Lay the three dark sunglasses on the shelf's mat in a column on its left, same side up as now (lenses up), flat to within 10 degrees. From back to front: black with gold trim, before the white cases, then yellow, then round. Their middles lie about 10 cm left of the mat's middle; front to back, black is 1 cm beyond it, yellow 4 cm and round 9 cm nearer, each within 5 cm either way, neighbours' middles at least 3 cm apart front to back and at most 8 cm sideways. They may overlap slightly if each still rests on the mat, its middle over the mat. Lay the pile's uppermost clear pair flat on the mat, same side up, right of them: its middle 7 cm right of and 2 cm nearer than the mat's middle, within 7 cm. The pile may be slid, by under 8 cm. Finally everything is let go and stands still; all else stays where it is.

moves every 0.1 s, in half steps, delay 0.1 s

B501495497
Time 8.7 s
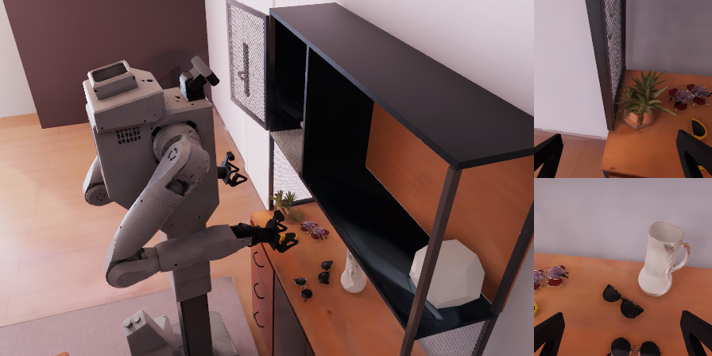C534 R529805593584536540543500410089e383782529 L476808703583537541544501410089e335781628 E500558

L503496499 B501490499
L503496499 B502485500
B502482500
B503480500
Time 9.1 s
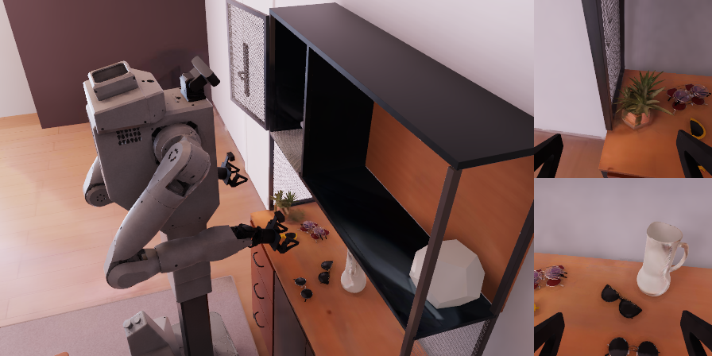C534 R530805591584536540543500410089e384782528 L476808701583537541544501410089e336781626 E500558

B503480500
B503480500
B504480500
B504480500
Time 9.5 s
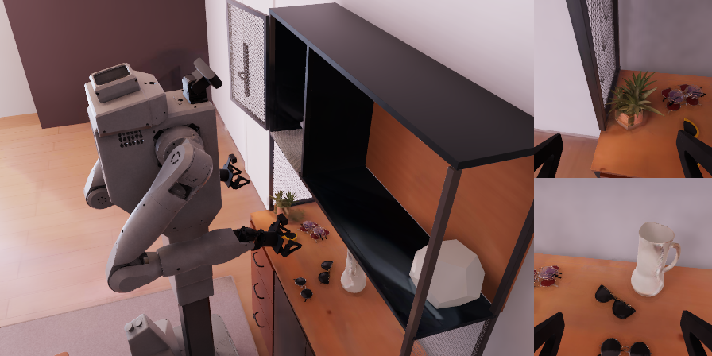C534 R532805587584536540543500410089e386782523 L479808697583537541544501410089e338781622 E500558

B504480500
B503480500
B503480500
B503480500
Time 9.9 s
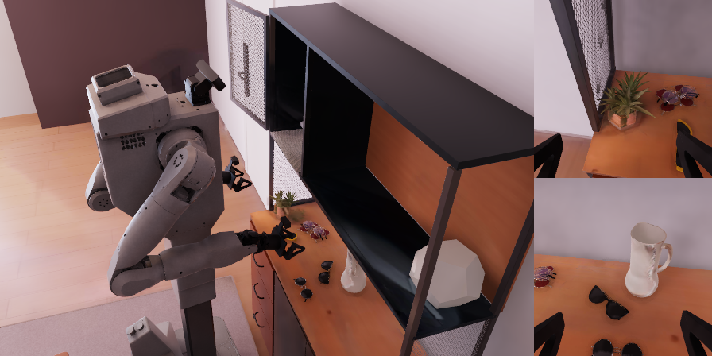C534 R535805583584536540543500410089e389782519 L481808693583537541544501410089e341781618 E500558

B503480500
B503480500
B503480500
B504480500
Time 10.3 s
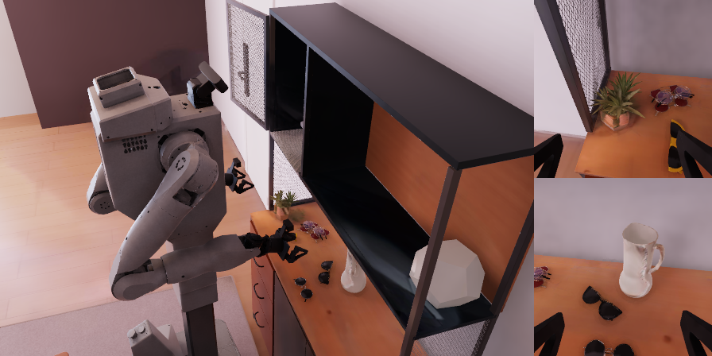C534 R538805579584536540543500410089e391782515 L484808689583537541544501410089e344781614 E500558

B504480500
B504480500
B503480500
B503480500
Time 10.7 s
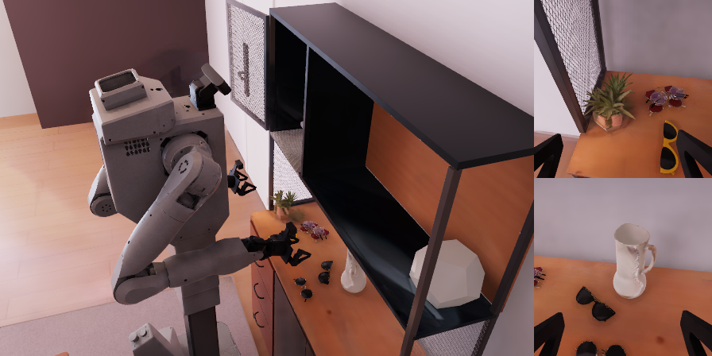C534 R540805575584536540543500410089e394782511 L487808685583537541544501410089e346781610 E500558

B503481500
B503481500
B503481500
B503480500
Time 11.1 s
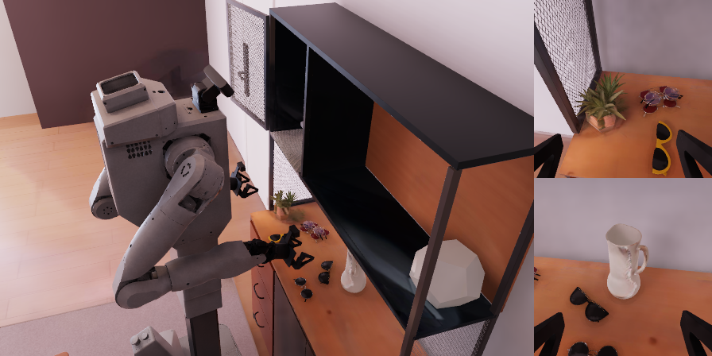C534 R543805571584536540543500410089e397782507 L489808681583537541544501410089e349781606 E500558

B504480500
B504480500
B504480500
B503480500
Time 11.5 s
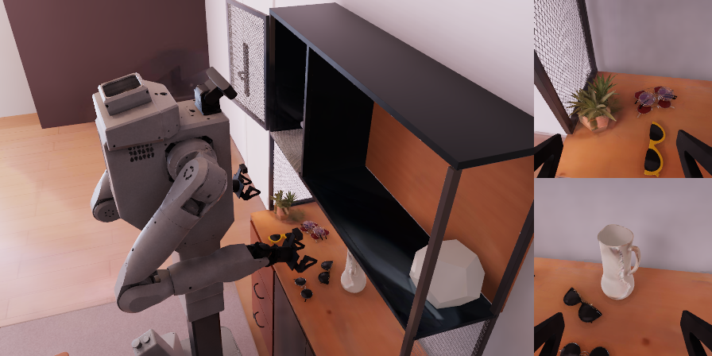C534 R545805567584536540543500410089e399782503 L492808677583537541544501410089e351781602 E500558

B503480500
B503480500
B503480500
B503480500
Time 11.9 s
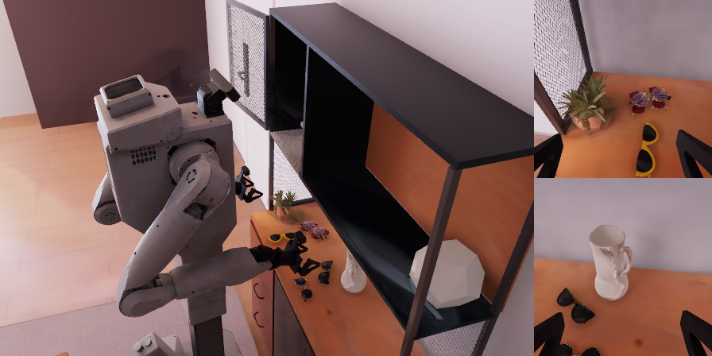C534 R548805562584536540543500410089e402782499 L494808673583537541544501410089e354781598 E500558

B504480500
B504480500
B504480500
B503480500
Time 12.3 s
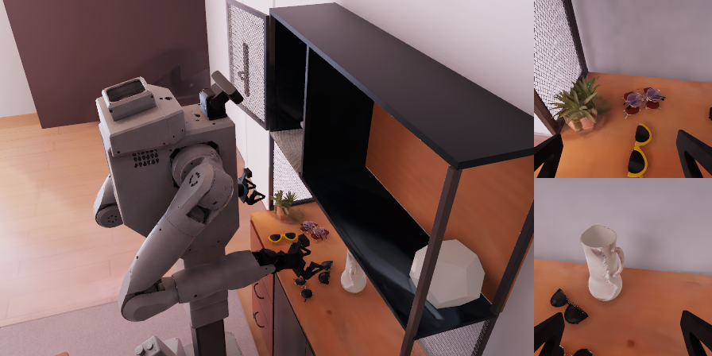C534 R551805558584536540543500410089e404782495 L497808668583537541544501410089e357781594 E500558

B503480500
B503480500
B503480500
B503480500
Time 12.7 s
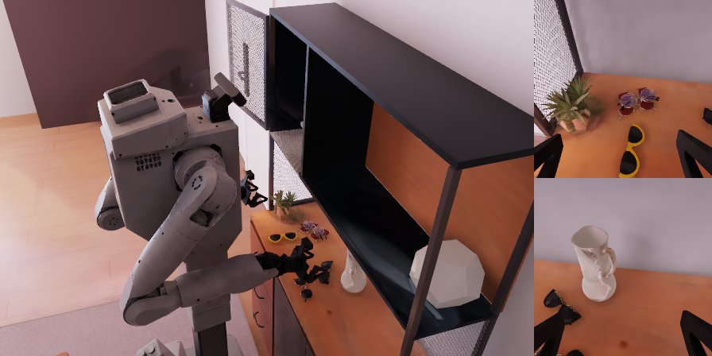C534 R553805554584536540543500410089e407782491 L499808664583537541544501410089e359781589 E500558

B503480500
B504480500
B504480500
B504480500
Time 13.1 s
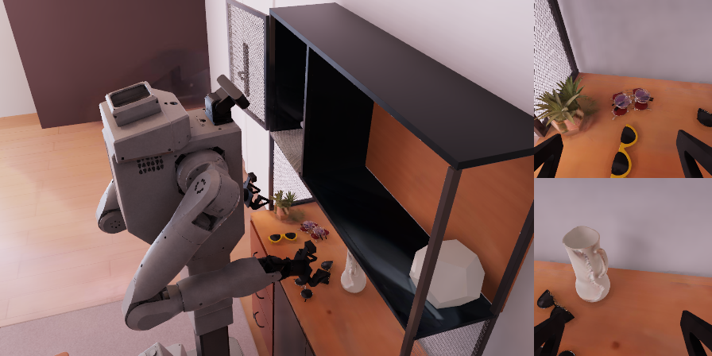C534 R556805550584536540543500410089e409782487 L502808660583537541544501410089e362781585 E500558

B503480500
B503480500
B503481500
B503481500
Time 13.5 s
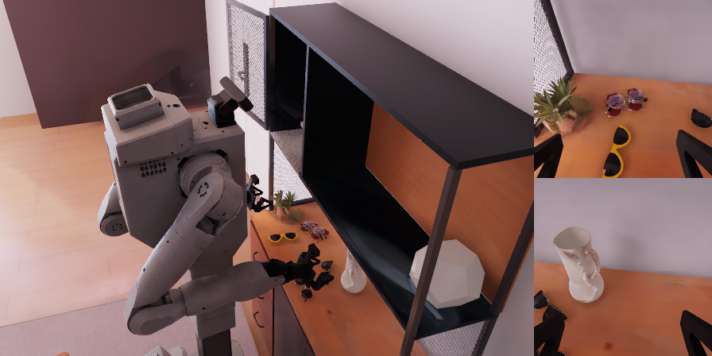C534 R558805546584536540543500410089e412782482 L505808656583537541544501410089e364781581 E500558

B503481500
B503480500
B504480500
B504480500
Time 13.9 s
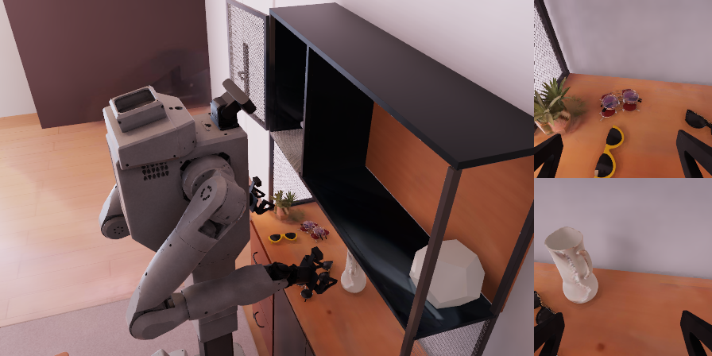C534 R561805542584536540543500410089e414782478 L507808652583537541544501410089e367781577 E500558

B504480500
B503480500
B503480500
B503480500
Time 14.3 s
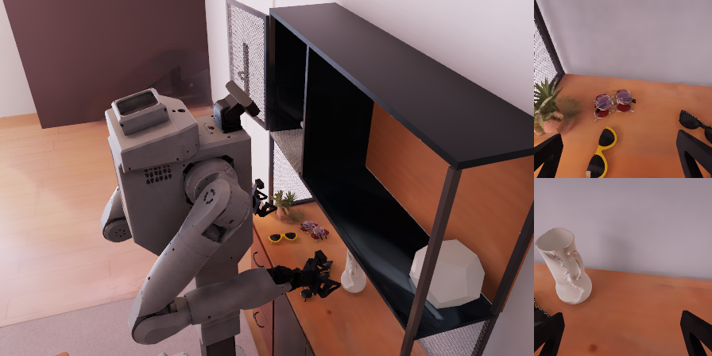C534 R563805538584536540543500410089e417782474 L510808648583537541544501410089e369781573 E500558

B503480500
B504480500
B504480500
B504480500
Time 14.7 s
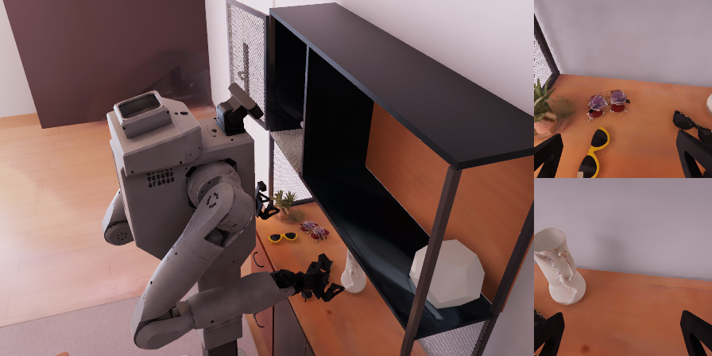C534 R566805534584536540543500410089e420782470 L512808644583537541544501410089e372781569 E500558

B503480500
B503480500
B503480500
B503480500
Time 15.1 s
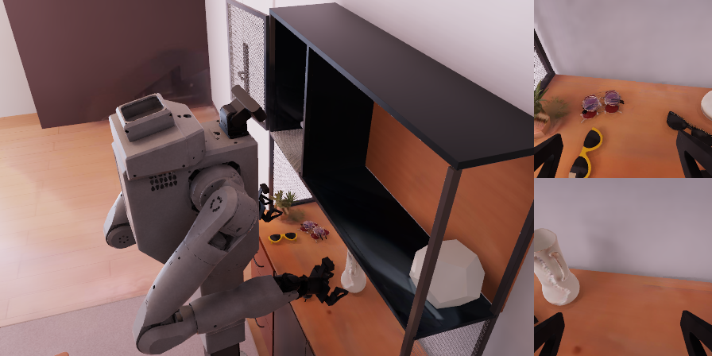C534 R569805530584536540543500410089e422782466 L515808640583537541544501410089e375781565 E500558

B503480500
B503485500
B502490500
B502495500
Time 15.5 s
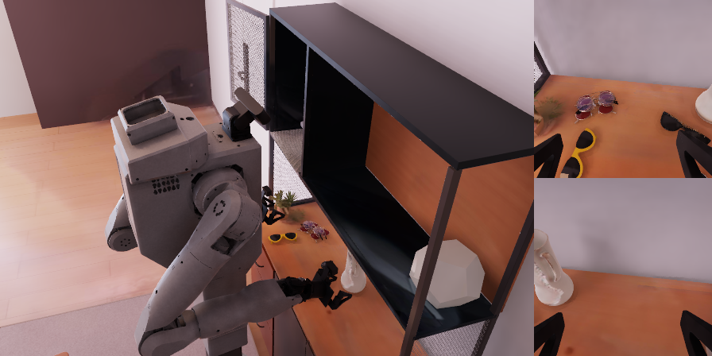C534 R571805526584536540543500410089e425782462 L517808636583537541544501410089e377781561 E500558

hold
hold
E586499
E586499
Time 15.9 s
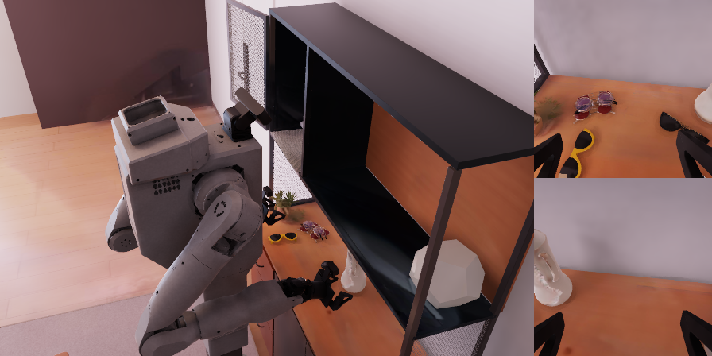C534 R571805525584536540543500410089e425782462 L518808635583537541544501410089e377781561 E502558

E554499
E507499
hold
hold
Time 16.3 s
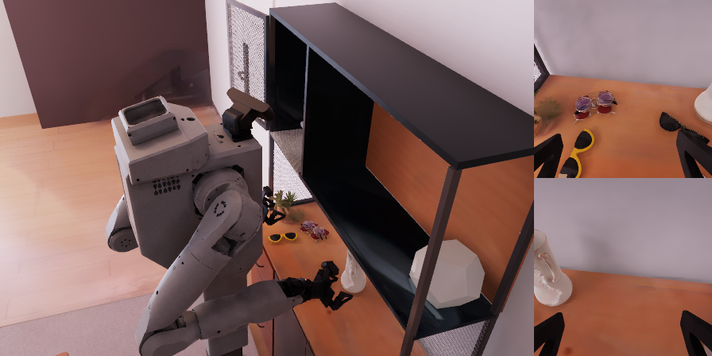C534 R571805525584536540543500410089e425782462 L518808635583537541544501410089e377781561 E517558

L517516494500514506485
L533534487502528513485
L545542487505536515492
L546540491506538517500
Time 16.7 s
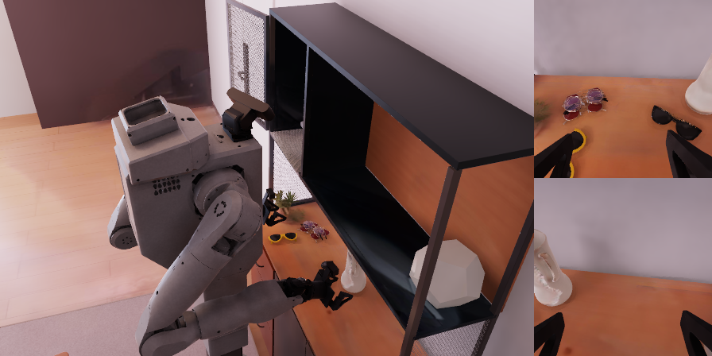C534 R571805525584536540543500410089e425782462 L521811633586541532534502406073e378783568 E517558

L547540486506538517500
L546540491509538517500
L545540492509536517500
L544540494509536517500
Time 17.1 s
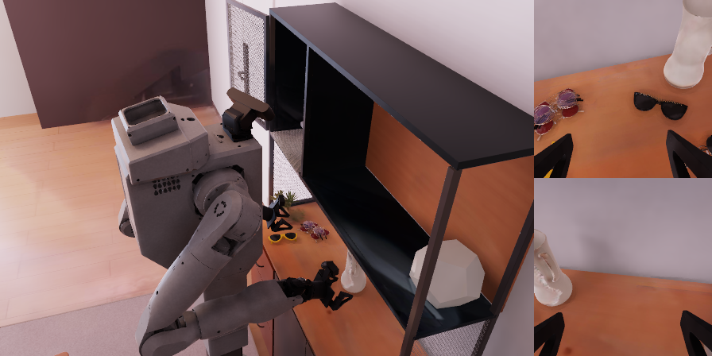C534 R571805525584536540543500410089e425782462 L530820630586550510508508401073e381788589 E517558

L544536494509536517500
L542536495509536517500
L541534499512536516500
L541534502512534516500
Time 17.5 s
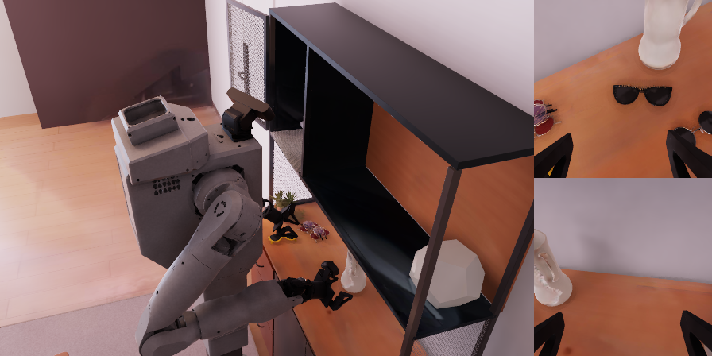C534 R571805525584536540543500410089e425782462 L538828626580560491481511402073e388790609 E517558

L540532504513534515500
L540530504513534515500
L538528505515534516500
L539526508515534516500
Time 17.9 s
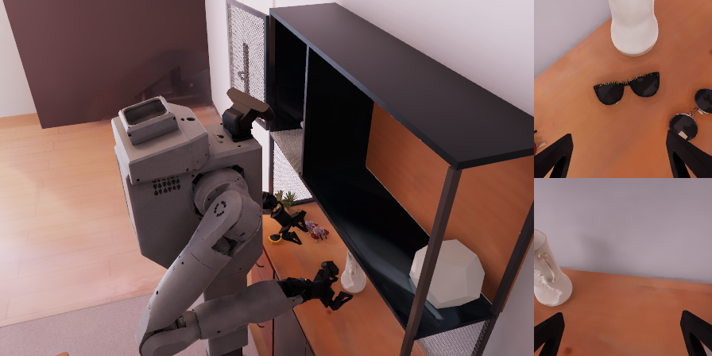C534 R571805525584536540543500410089e425782462 L545836623568569477456514411073e400790627 E517558

L539524511516532515500
L537524512516532515500
L536522511519532515500
L537520512519532515500
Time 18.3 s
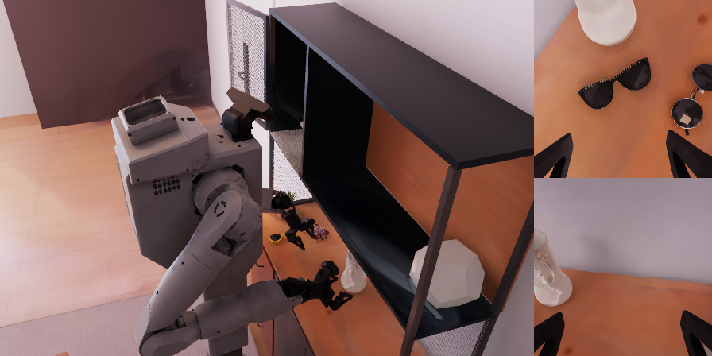C534 R571805525584536540543500410089e425782462 L550843621553579470435515426073e413788640 E517558

L539518511520534513500
L539518511519534512500
L537518512520534513500
L537516512520532513500
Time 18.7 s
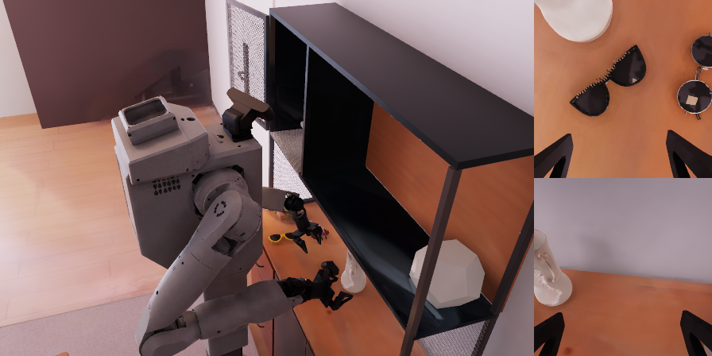C534 R571805525584536540543500410089e425782462 L555848620537588469418515445073e428786648 E517558

L537512512522532512500
L537510510522532509500
L537508504522530509500
L535510500520530510500
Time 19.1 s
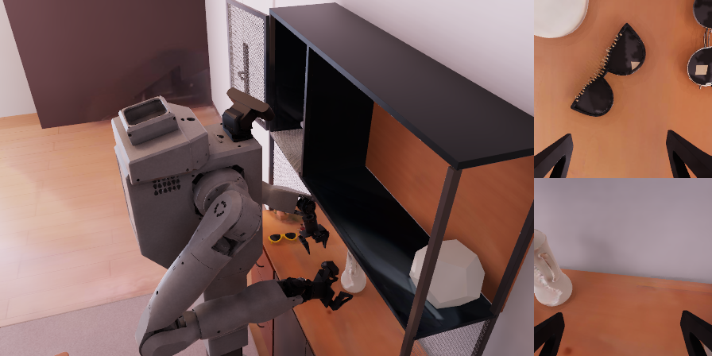C534 R571805525584536540543500410089e425782462 L559853622521595476406513467073e442783653 E517558

L535510500519532509500
L536508503520532508500
L533508503523530507500
L533508500522530506500
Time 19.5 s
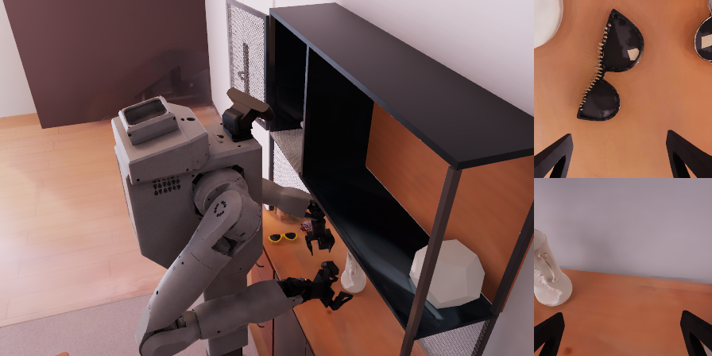C534 R571805525584536540543500410089e425782462 L563857622510599487401509491073e454781653 E517558

L525502496513520504500
L521502498511516502500
L516506501514518502500
L516508503516520503500
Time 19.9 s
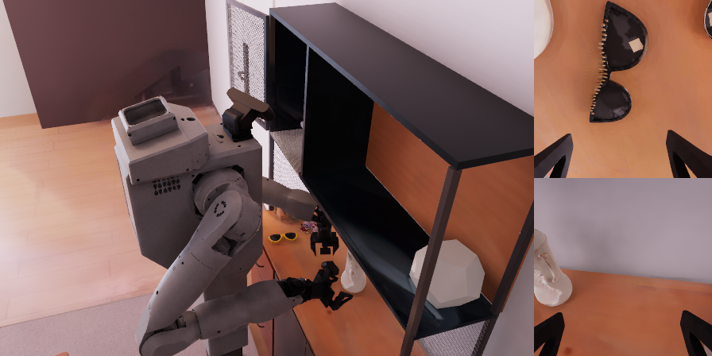C534 R571805525584536540543500410089e425782462 L567858622506600497400506506073e462780652 E517558

L520504496513520504500
L521502498514520502500
L520504499514520502500
L513502498510514501500
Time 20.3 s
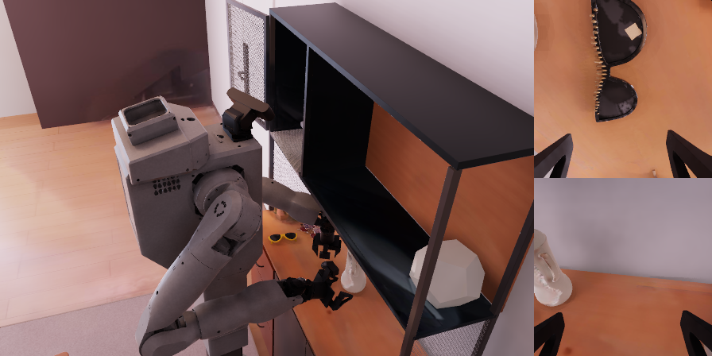C534 R571805525584536540543500410089e425782462 L569860622503600507402502521073e467779651 E517558

L508500497503506500500
L504498498
hold
hold
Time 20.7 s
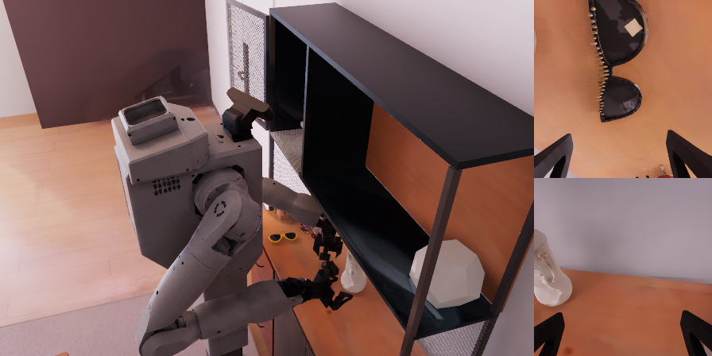C534 R571805525584536540543500410089e425782462 L570860622503599509403501525073e469779651 E517558

L503520500
L503542500
L501558499
L495564493
L492560490
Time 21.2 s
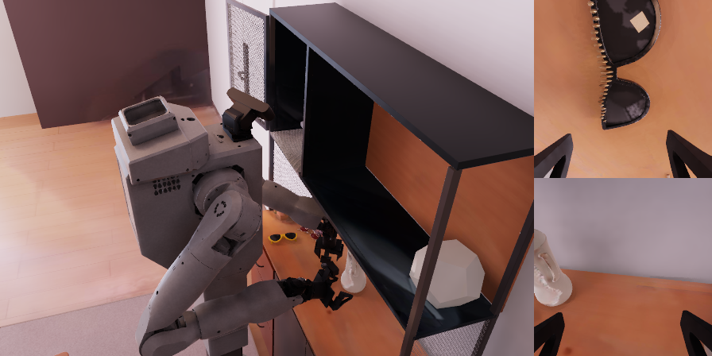C534 R571805525584536540543500410089e425782462 L572867623504599510403502525073e471780648 E517558

L494552492
L498538493
L500528494
L498516493501502501495
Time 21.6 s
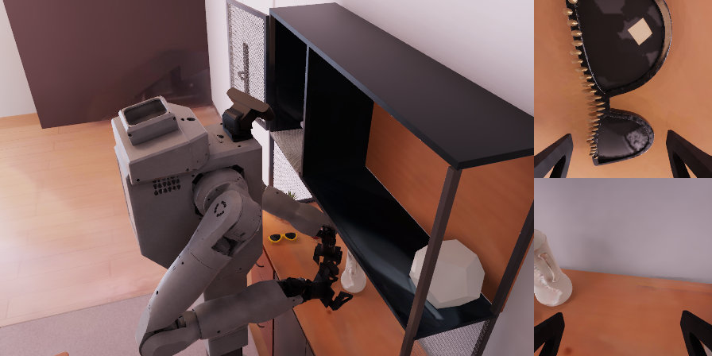C534 R571805525584536540543500410089e425782462 L572876623504599510403501525073e472783644 E517558

L497508494501502501495
L497502494500500500492
L500500497500500500492
L499502499500500500492
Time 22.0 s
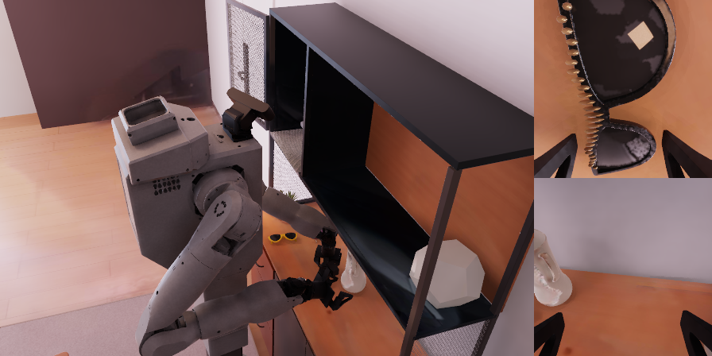C534 R571805525584536540543500410089e425782462 L571877622503599510403501525064e472783643 E517558

L499502499500500500492
L500502497500500500492
L497502497500500500492
L499502499500500500492
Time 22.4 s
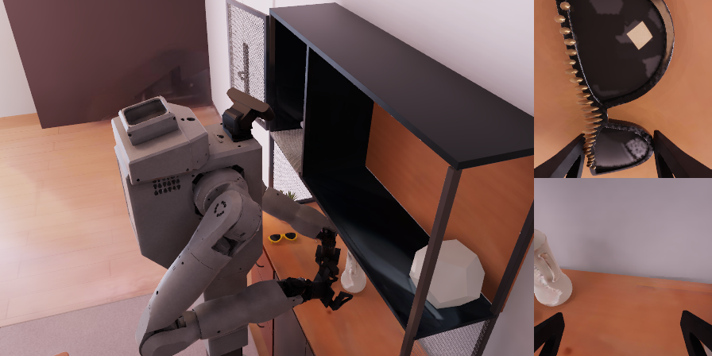C534 R571805525584536540543500410089e425782462 L571877622503599510403501525052e472783643 E517558

L499502499500500500492
L499502499499500501495
L499500499500500500495
L500484497500500500506
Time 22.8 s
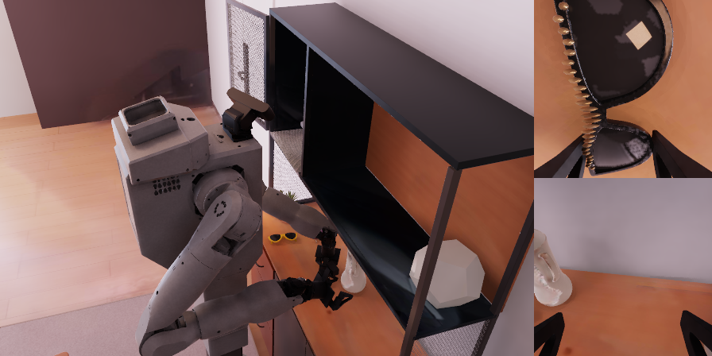C534 R571805525584536540543500410089e425782462 L571877622503599510403501525050e472783643 E517558

L499466499
L500444500
L502430510
L502452518
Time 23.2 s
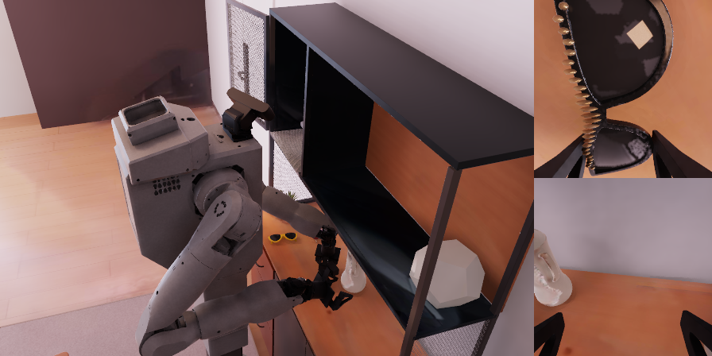C534 R571805525584536540543500410089e425782462 L570872619502599510404500527050e471783645 E517558

L505478518
L503494511
L503496508
L502498507
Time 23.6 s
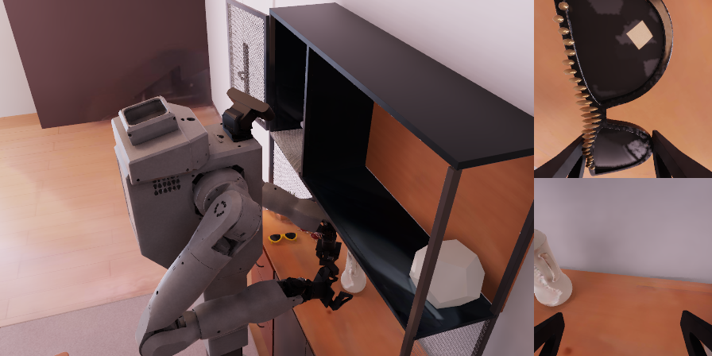C534 R571805525584536540543500410089e425782462 L571867620503599510404500527050e470781647 E517558

L500500506
L500498506
L502498504
hold
hold
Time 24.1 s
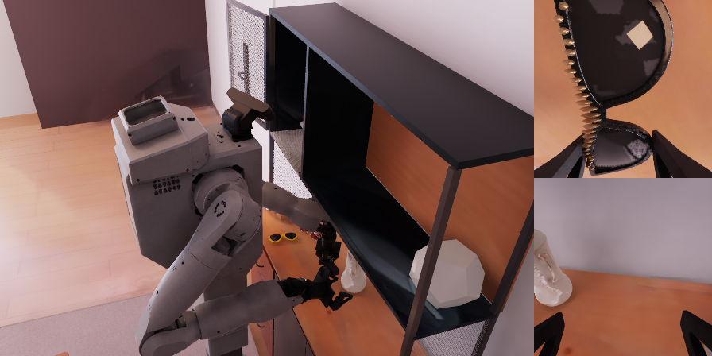C534 R571805525584536540543500410089e425782462 L571867621503599510404500526050e470781648 E517558

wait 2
L475482504
L451464509503500500500
L423448519507498498500
L406444526507498498500
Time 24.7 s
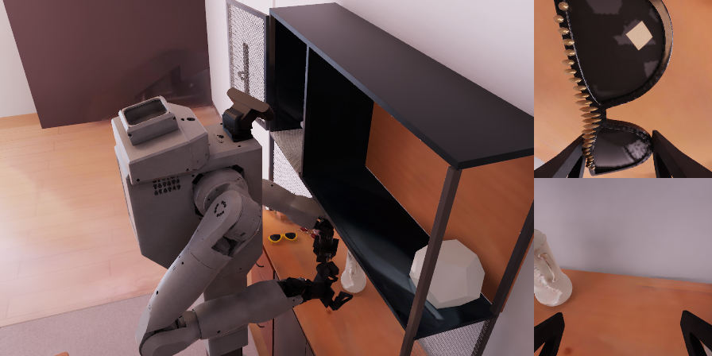C534 R571805525584536540543500410089e425782462 L566861622504599511403501526050e465779652 E517558

L398438526507498498500
L398434529507498498500
L402430530506498497500
L405426530506498497500
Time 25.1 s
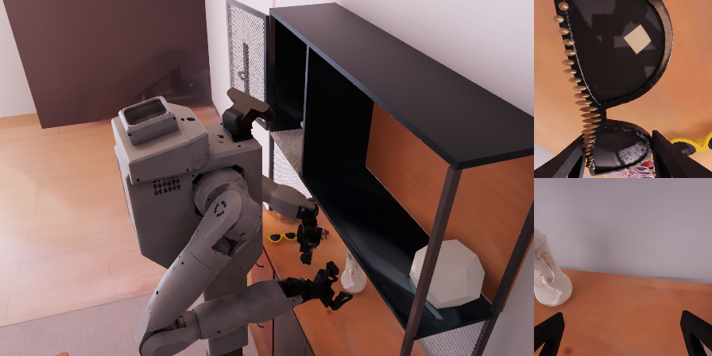C534 R571805525584536540543500410089e425782462 L548848626505599515403502524050e449773663 E517558

L408422536506496497500
L413418537504496498500
L421414539503494500500
L425410540501494501500
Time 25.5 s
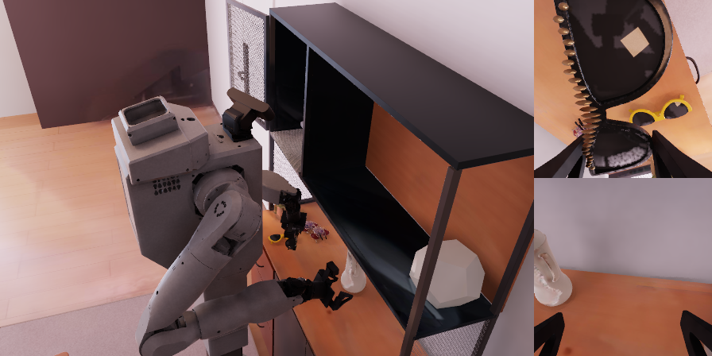C534 R571805525584536540543500410089e425782462 L532832632507598518402503522050e434762673 E517558

L433406541500494500500e440414548
L437404543500492500500e443406548
L444398549501490501500
L452392553503490500500
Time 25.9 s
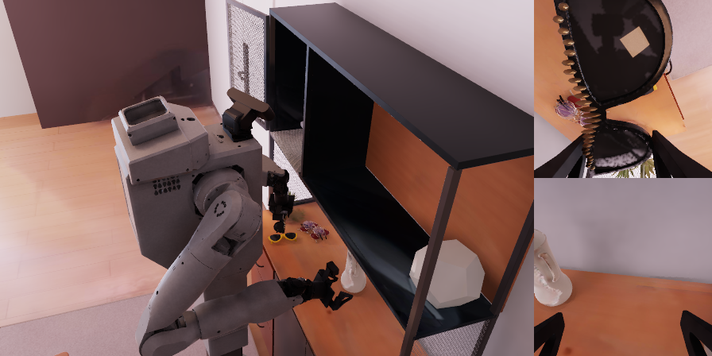C534 R571805525584536540543500410089e425782462 L520815639505598517401502517050e423747682 E517558

L462392554503490500500
L459396552503488503500
L469398552503488503500
L474400552503488503500
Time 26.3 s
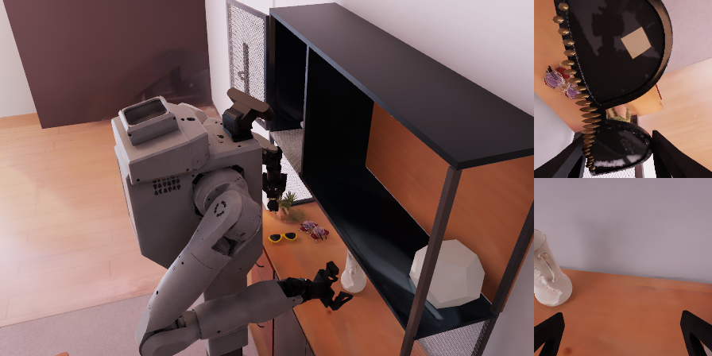C534 R571805525584536540543500410089e425782462 L512794648503598517400501509050e414730687 E517558

L481406556501488501500
L486410554503488500500
L492410563503488500500
L498408568501488499500
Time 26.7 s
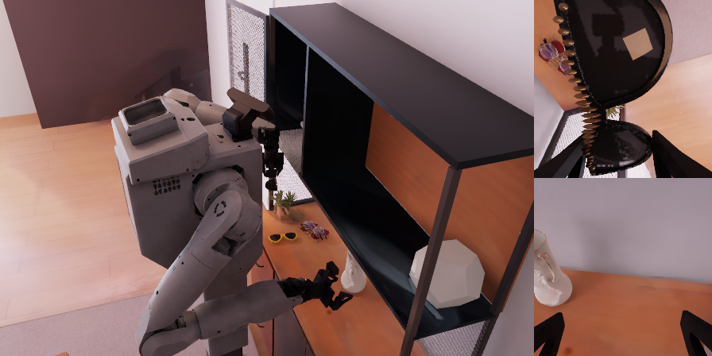C534 R571805525584536540543500410089e425782462 L509775658500598518400500500050e408715689 E517558

L509410579500486497500
L516414590501484496500
L524430584500486494500
L526444575500490494500
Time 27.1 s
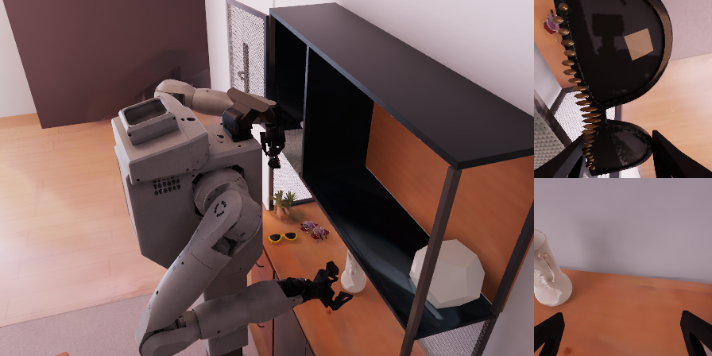C534 R571805525584536540543500410089e425782462 L511759673501599517400502491050e405706689 E517558

L530460568498492496500
L531468561497492494500
L539478555496494496500
L539484555496494496500
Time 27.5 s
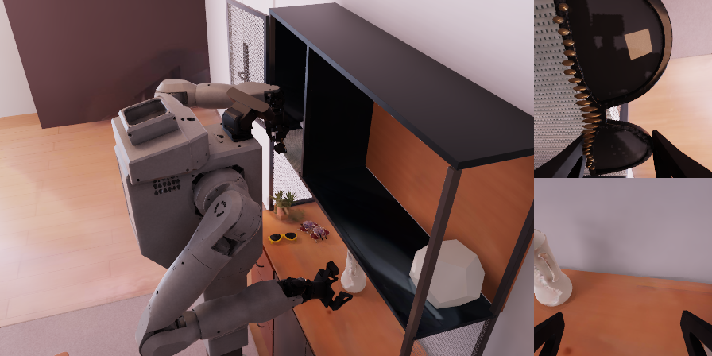C534 R571805525584536540543500410089e425782462 L515750687502599516401505484050e407707690 E517558

L545486554496494496500
L545486554496496496500
L548488554497496497500
L552490553497496497500
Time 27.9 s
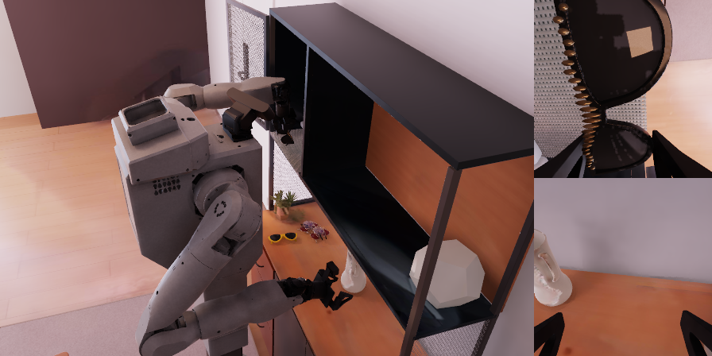C534 R571805525584536540543500410089e425782462 L523748698503599513402506480050e415713691 E517558

L553492551497496500500
L553492548496496502500e563504508
L537490534
L542484540499496501500e546484509
